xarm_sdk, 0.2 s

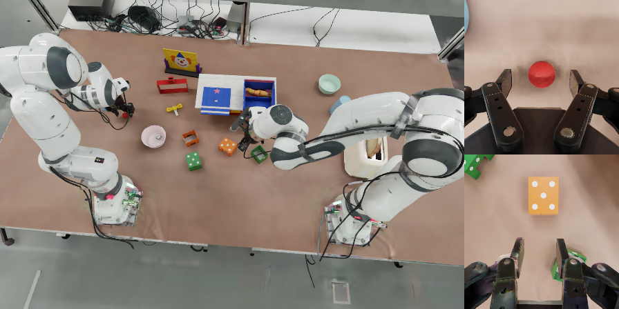R 215 -29 178, 17 30 -94, 87 -49 0, 34. L 393 591 24, -1 0 -100, 2 -100 0, 65. Camera -292 -4 1190, 40 2 -92, 8 -100 2
right.set_servo_cartesian([214.5, -29.0, 177.7, -179.8, -20.0, 60.3])
right.set_gripper_position(342)
left.set_servo_cartesian([393.3, 591.1, 24.5, -180.0, 0.6, 1.0])
left.set_gripper_position(649)

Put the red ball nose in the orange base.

right.set_servo_cartesian([214.5, -29.2, 177.6, -179.8, -20.0, 60.3])
right.set_gripper_position(337)
left.set_servo_cartesian([398.5, 590.2, 23.8, -180.3, 0.6, 1.0])
left.set_gripper_position(646)
